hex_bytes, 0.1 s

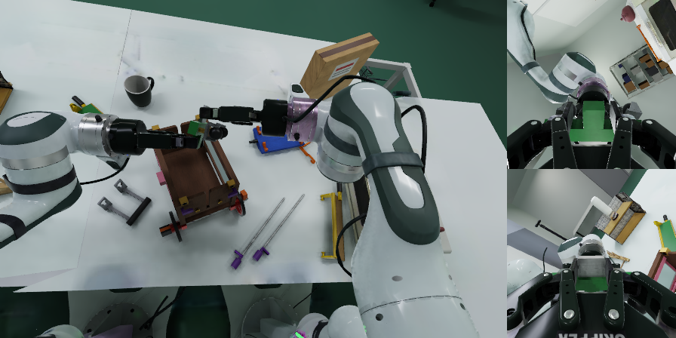R -13 437 330, -99 16 5, 16 81 56, 40. L -32 472 281, 98 -16 -7, 17 81 56, 48. Camera 868, 17 89 43, 98 -19 0

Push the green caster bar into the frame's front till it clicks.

8008057FD800800800FD57F88078067F37FE7F7E90
